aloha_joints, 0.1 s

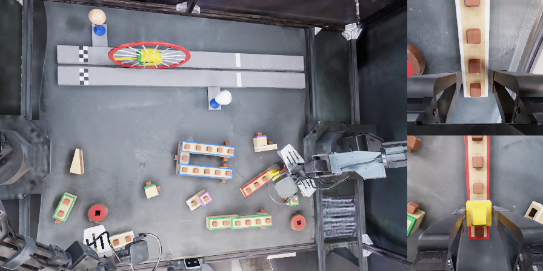R joints 10 -22 66 12 29 -30, -64 -261 36, -16 25 -96, 86 51 -2, 31. L joints -47 10 34 -1 44 -57, -241 253 19, -1 0 -100, -98 -17 1, 31. Camera -4 197 870, 7 -27 -96, -2 -96 27
[-0.818, 0.177, 0.597, -0.014, 0.774, -0.991, 0.48, 0.173, -0.378, 1.149, 0.211, 0.510, -0.516, 0.48]

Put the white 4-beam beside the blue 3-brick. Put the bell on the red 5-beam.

[-0.818, 0.186, 0.599, -0.015, 0.775, -0.989, 0.00, 0.175, -0.393, 1.146, 0.203, 0.525, -0.502, 0.00]
